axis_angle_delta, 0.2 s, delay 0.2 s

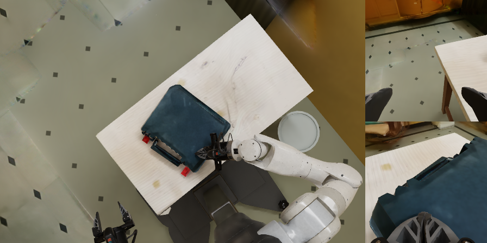R 306 -79 91, 39 68 -61, 87 -50 0, 0. L 355 319 172, 80 -16 -58, -24 -97 -6, 82. Camera 396 -71 1272, 5 -3 -100, -62 -78 0

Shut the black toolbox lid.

right position: 0.0 0.0 -0.6; rotation: 0.13 -0.09 -0.99 0.2
